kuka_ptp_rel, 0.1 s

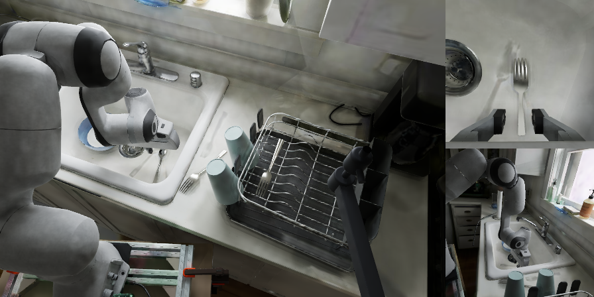R joints -6 49 -3 -127 -13 166 56, 441 -71 -118, -18 -7 -98, -11 -99 9, 33. Camera -113 -349 848, 51 2 -86, 4 -100 0

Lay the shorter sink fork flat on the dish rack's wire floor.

PTP_REL {A1 -0.09, A2 0.45, A3 -0.04, A4 0.31, A5 -0.19, A6 0.14, A7 -0.07}
